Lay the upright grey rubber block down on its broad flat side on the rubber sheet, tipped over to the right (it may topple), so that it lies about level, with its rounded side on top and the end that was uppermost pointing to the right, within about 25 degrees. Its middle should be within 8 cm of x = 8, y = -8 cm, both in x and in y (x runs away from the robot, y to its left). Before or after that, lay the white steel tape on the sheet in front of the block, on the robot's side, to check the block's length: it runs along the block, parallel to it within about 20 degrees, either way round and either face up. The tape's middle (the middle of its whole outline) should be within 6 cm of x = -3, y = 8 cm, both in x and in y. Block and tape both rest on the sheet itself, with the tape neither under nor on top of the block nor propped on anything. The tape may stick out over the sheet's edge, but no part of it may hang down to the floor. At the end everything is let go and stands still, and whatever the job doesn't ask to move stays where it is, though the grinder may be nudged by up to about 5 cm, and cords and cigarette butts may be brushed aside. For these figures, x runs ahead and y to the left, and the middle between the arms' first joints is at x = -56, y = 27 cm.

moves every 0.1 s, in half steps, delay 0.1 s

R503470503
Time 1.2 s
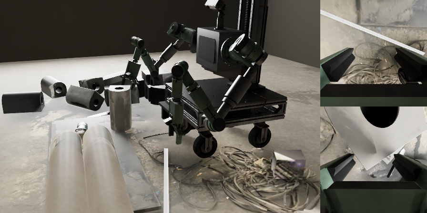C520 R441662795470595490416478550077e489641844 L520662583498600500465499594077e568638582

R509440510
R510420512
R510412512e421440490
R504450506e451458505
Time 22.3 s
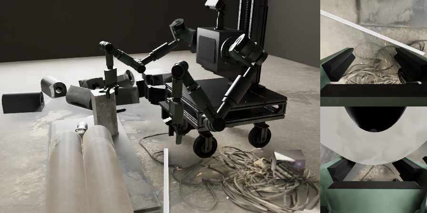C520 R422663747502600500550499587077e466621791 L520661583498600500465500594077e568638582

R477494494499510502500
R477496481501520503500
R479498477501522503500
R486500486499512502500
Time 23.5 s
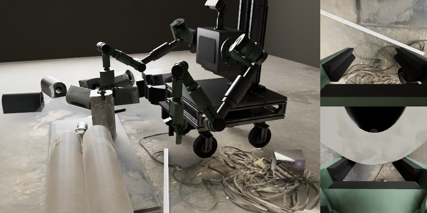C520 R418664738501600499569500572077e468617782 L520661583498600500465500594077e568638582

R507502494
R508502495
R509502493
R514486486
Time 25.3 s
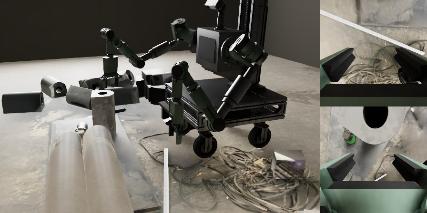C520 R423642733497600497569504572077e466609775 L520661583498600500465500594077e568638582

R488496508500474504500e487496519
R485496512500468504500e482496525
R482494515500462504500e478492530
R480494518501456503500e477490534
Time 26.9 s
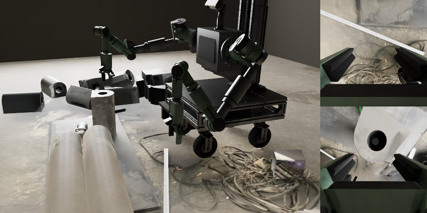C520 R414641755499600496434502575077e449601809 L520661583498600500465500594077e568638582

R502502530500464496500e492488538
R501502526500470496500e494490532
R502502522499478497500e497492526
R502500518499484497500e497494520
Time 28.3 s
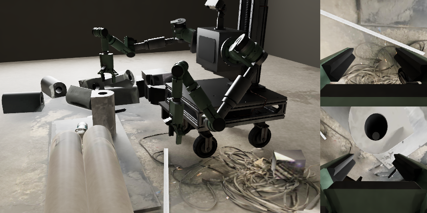C520 R415644764504600497413505549077e448599820 L520661583498600500465500594077e568638582

R503514510e513526494
R502516507
R506524507499498502500
R505526510
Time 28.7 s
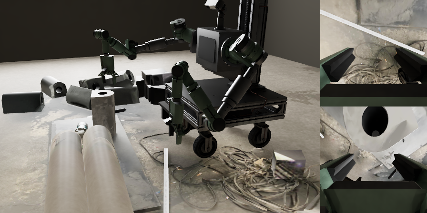C520 R415647766504600497413505549077e450604821 L520661583498600500465500594077e568638582

R503528510
R503528510e513524500
R505526510502498501500e515526499
R505526510
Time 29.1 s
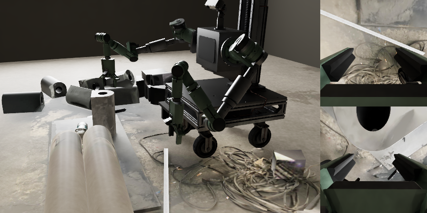C520 R416653769503600497412504548077e453608824 L520661583498600500465500594077e568638582

R502518505
R499518502
R500524500
R500528500
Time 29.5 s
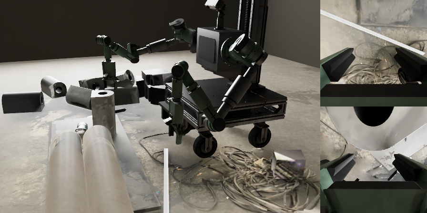C520 R416657770502600497412504548077e454611825 L520661583498600500465500594077e568638582

R499528497e513520494
R499528497e514522492
R501526498
R496516492
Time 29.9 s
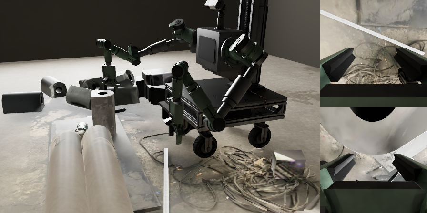C520 R416663769503600498412503548077e456615824 L520661583498600500465500594077e568638582

R492512486
R492506486
R493498489
R495494490
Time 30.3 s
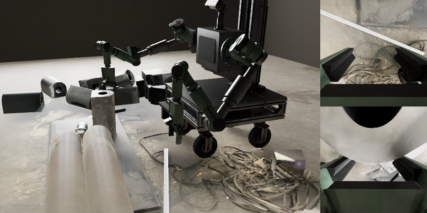C520 R415666767503600497412504548077e457615822 L520661583498600500465500594077e568638582

R495496490
R492494488e501502479
R488492485e501500475
R487492482
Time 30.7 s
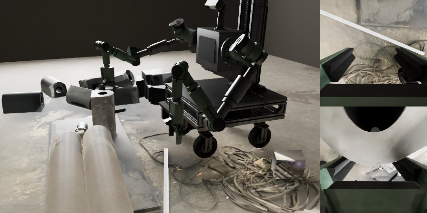C520 R414665766504600499411504546077e456614819 L520661583498600500465500594077e568638582

R484490479
R483488477
R484488475
R497492473497510501500
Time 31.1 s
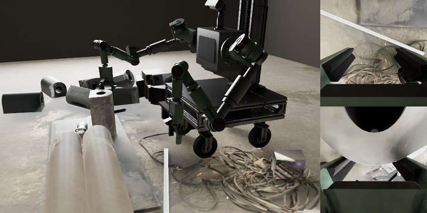C520 R412663764505600500412504547077e455613815 L520661583498600500465500594077e568638582

R512496474497520501500
R515498476499522502500e515520476
R515500478499520502500e516520474
R515500476497522501500
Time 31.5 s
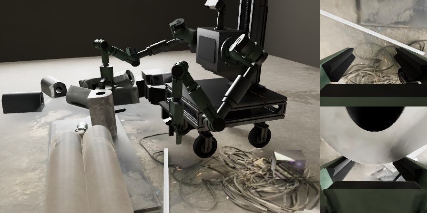C520 R415662759505600499418504558078e456614810 L520661583498600500465500594077e568638582

R515500476497522501500
R511500481499518502500
R510500478499516502500
R512500474499520502500
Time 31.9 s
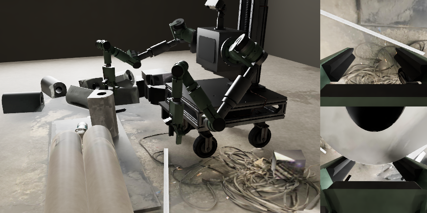C520 R420662755504600498428504569078e459617807 L520661583498600500465500594077e568638582

R512500474499522502500
R508500477499518504500
R506500477499518504500e516512474
R507500475497522501500
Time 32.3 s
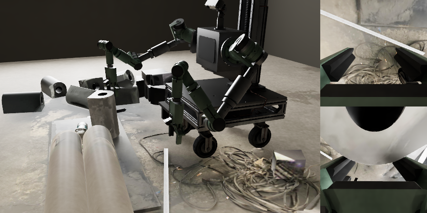C520 R423662751504600498437504578078e461619803 L520661583498600500465500594077e568638582

R509500471497524501500
R505500476499516502500
R503500475499518502500
R504500472499520502500
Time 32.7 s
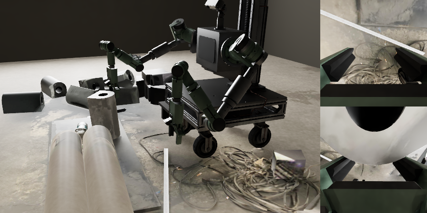C520 R426662746503600497450504586078e464620797 L520661583498600500465500594077e568638582

R505500470499522502500
R503500475499518502500
R501500475499518502500
R500498472499520502500
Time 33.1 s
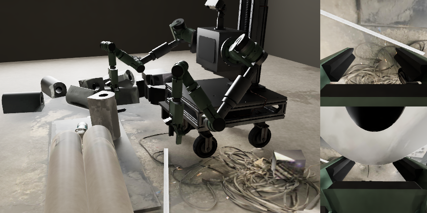C520 R428662740503600497463504593078e466621792 L520661583498600500465500594077e568638582

R500498470499522502500
R498500476499518502500e515504471
R496500475499518502500e516502470
R498500471499522502500
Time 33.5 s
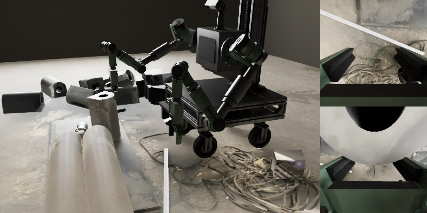C520 R429662735503600497476504597078e468620786 L520661583498600500465500594077e568638582

R497498469499524504500
R496498477499518502500
R494500476499518502500
R493500474499522502500
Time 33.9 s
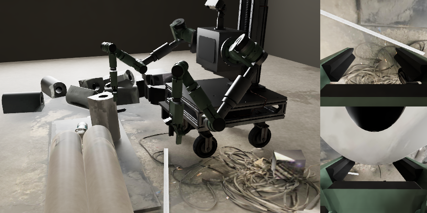C520 R430662730502600497490504599078e470620781 L520661583498600500465500594077e568638582

R493500472499522502500
R493500478501518503500
R490498475499518502500
R488498474499522502500
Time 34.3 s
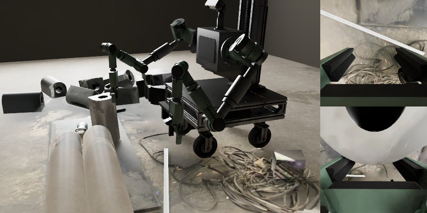C520 R430662724502600496504504600078e471618776 L520661583498600500465500594077e568638582

R488500474501524503500
R491500479501518503500
R489500479499518502500
R486498475500522500500e509484469
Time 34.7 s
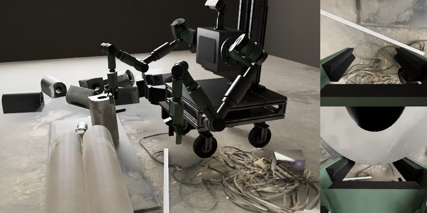C520 R429662719501600496518503598078e472615772 L520661583498600500465500594077e568638582

R484498475500524500500e510480467
R486498480501520503500
R485500482501518503500
R482500479499522502500
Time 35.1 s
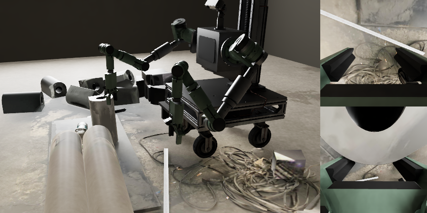C520 R427662713501600496533503594078e474612766 L520661583498600500465500594077e568638582

R481500476499524502500
R485500484501516503500
R496500499502508501500
R502500507502508501500
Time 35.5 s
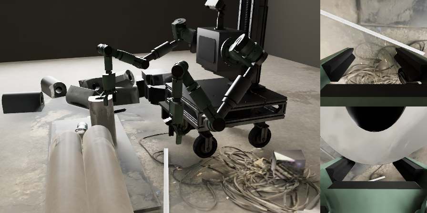C520 R425662709500600496545503589078e474608763 L520661583498600500465500594077e568638582

R504500512501506503500
R508502514
R509502516
R509502516
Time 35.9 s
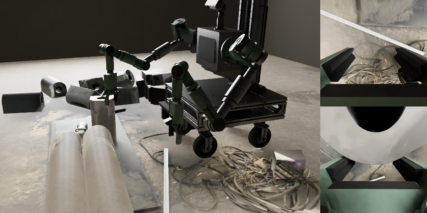C520 R427662711499600496546504588078e475611764 L520661583498600500465500594077e568638582

R504500523
R502498529
R498496529
R498496529
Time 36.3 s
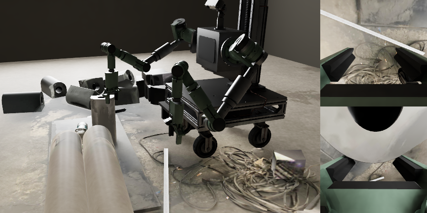C520 R427661715498600496546505588078e475614767 L520661583498600500465500594077e568638582

R495494530
R496496522
R498498523
R496498528
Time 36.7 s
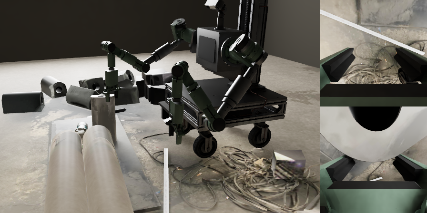C520 R426659720498600495546505589078e474615769 L520661583498600500465500594077e568638582

R494498532
R495498524
R496500522
R494500528
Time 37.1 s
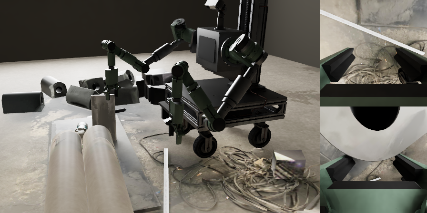C520 R426659725498600496546505588078e474617772 L520661583498600500465500594077e568638582

R493498530
R496500522
R496500522
R495500526
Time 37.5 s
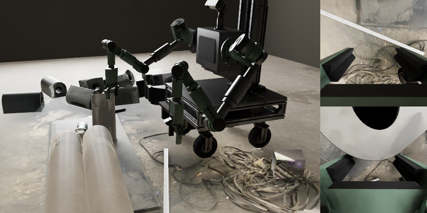C520 R425659730498600496547504588078e473618775 L520661583498600500465500594077e568638582

R495500530
R496500522e503506503
R497502520e503506503
R495502526
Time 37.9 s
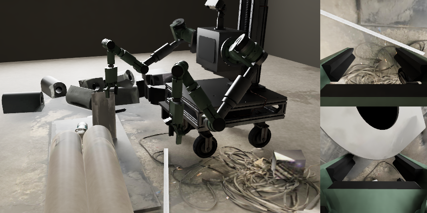C520 R423659736498600497548504588078e472620778 L520661583498600500465500594077e568638582

R497502526
R497502520
R497482518
R497462518
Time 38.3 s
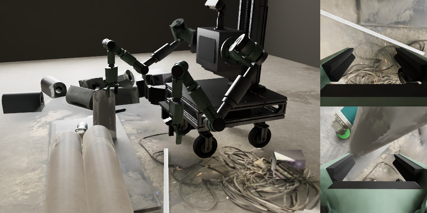C520 R423659741498600497549503587078e472621781 L520661583498600500465500594077e568638582

R498446510
R497432503
R498456499
R498488499
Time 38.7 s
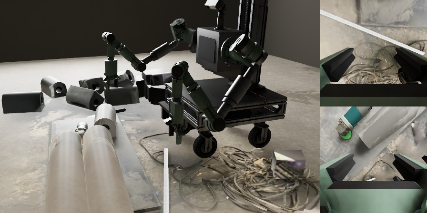C520 R423648742498600497548504587078e468616780 L520661583498600500465500594077e568638582

hold
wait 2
L496504499500498500500e500500500
L484512496503492499500e501498496
L472526490505484498500e503496492
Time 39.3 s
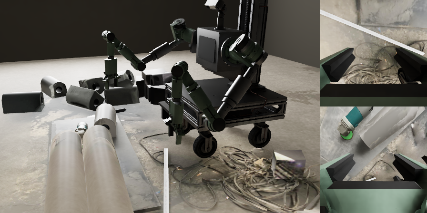C520 R423647742498600497548504587078e467615780 L519662583498600500464499593077e568638582

L459538483507476498500e504496489
L450552475507470498500e505496487
L447566463507464498500e506494485
L447578453507458498500e508494484
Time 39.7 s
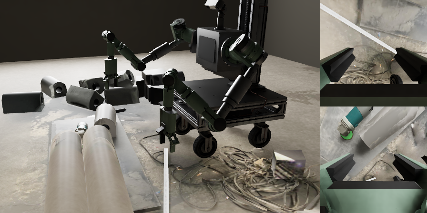C520 R423647742498600497548504587078e467615780 L509672579499600505446495584077e568637580

L452590440506456496500e507492481
L459600427504452495500e508490479
L471604417501450498500e510490480
L487608408499450497500e511492481
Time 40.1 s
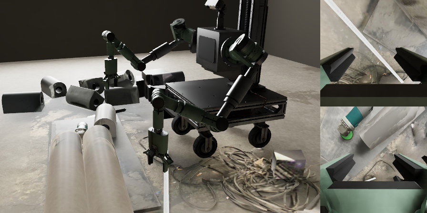C520 R423647742498600497548504587078e467615780 L499692565499600508420494560077e570635576

L499608404499452497500e507490481
L515608401497454497500e507490481
L527600403492456497500e509490482
L537588411492460497500e508492484
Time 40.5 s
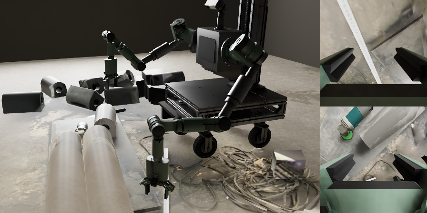C520 R423647742498600497548504587078e467615780 L500715544498600506404497527077e572633572

L544574422495468496500e505492487
L542560439495474496500e503494491
L534542455494480498500e505496493
L519522473496490499500e504498495
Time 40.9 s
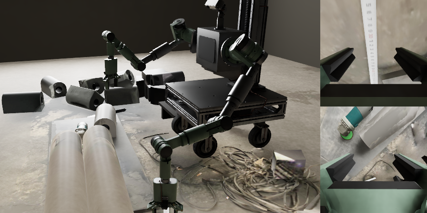C520 R423647742498600497548504587078e467615780 L509731529500600501400500504077e573631569

L508508490e501498498
hold
hold
hold
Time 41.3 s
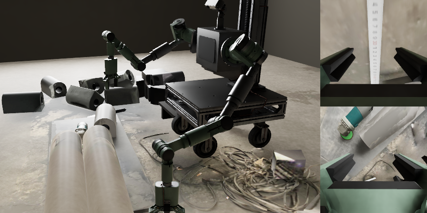C520 R423647742498600497548504587078e467615780 L511732527500600500400500501077e573631569

hold
L498502499500500500462
L498504499500500500462
L498504499501498503471
L500504500501498503491
L502504501500500500507
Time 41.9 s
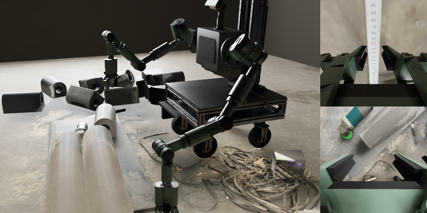C520 R423647742498600497548504587078e467615780 L510733526499600500400499501034e573631569

L500506500
L498504499
L500504500
L500506500
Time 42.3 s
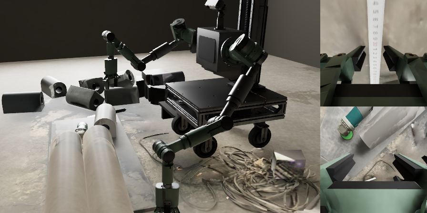C520 R423647742498600497548504587078e467615780 L510734526499600500400499500038e573631569

L499506502
hold
L500500500
hold
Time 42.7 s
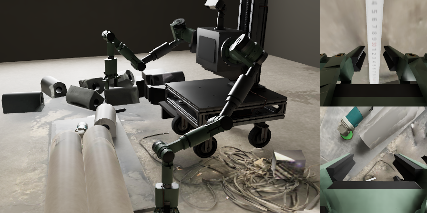C520 R423647742498600497548504587078e467615780 L510734526499600500400499500039e572631569

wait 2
L500500500500500500494
L500498500500500500495
L500498500500500500490
L500500500500500500494
L499500502500500500491
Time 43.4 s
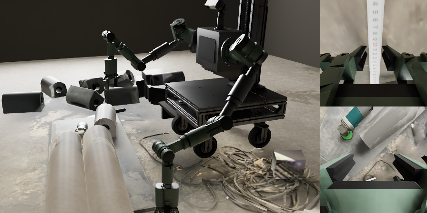C520 R423647742498600497548504587078e467615780 L510734526500600500400500500031e572631569

L499500502500500500495
L500498500500500500473
L499500502500500500476
L502500501500500500477
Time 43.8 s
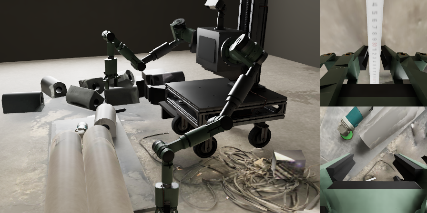C520 R423647742498600497548504587078e467615780 L510734526500600500400500501024e573631569

L500500500500500500477
L499500502500500500477
L500476500
L500452500
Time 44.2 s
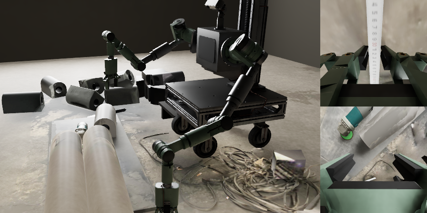C520 R423647742498600497548504587078e467615780 L510733526499600500400499501024e574631569

L502436524501498503490
L498428551500498506490
L498436574499498508490
L497442588498496510490
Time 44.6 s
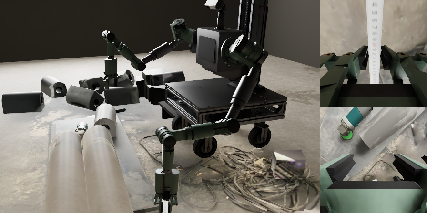C520 R423647742498600497548504587078e467615780 L509719534496600500400496499024e581635569

L500446592500496511490
L500446592500496511490
L500444592498496510490
L499444594498496510490
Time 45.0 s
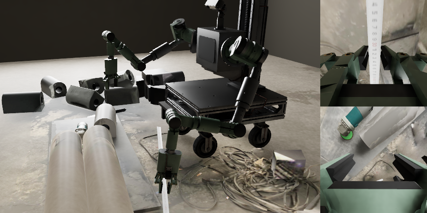C520 R423647742498600497548504587078e467615780 L508706554487599499401487494024e589643576

L496446592500496511490
L498446593500498511490
L496446590498496510490
L496444592498496512490
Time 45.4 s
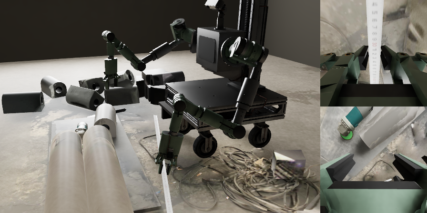C520 R423647742498600497548504587078e467615780 L507694573479598498403479491024e591648585

L495448583498498510490
L497456571499496508490
L498476540
L500496511
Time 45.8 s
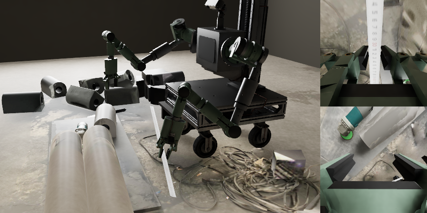C520 R423647742498600497548504587078e467615780 L506684590473596497405472489024e590651593

hold
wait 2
L493500508502502501490e496498499
L473504533504504501490e485496501
L448510564504508501490e467492503
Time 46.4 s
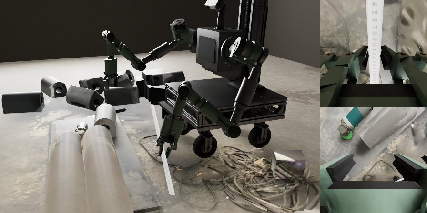C520 R423647742498600497548504587078e467615780 L505684592472596498405472489024e588651594

L428516597506510502490e451486505
L418520623508512503490e440482507
L415526643508514501490e428476510
L421532654507512498490e420470513
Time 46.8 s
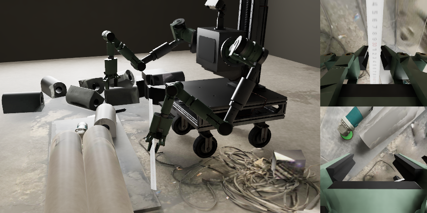C520 R423647742498600497548504587078e467615780 L490688614471596505404472494024e578648595

L430538655505510498490e415464517
L443548647504508495490e416458520
L456556631500502494490e417454523
L462558609497498497490e421452524
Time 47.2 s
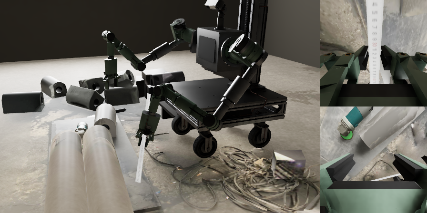C520 R423647742498600497548504587078e467615780 L477698647475596510403475498024e560640599

L466562581494496498490e427450524
L465560553494492498490e433450526
L464554523492488499490e441450527
L458542504490486503490e448454525
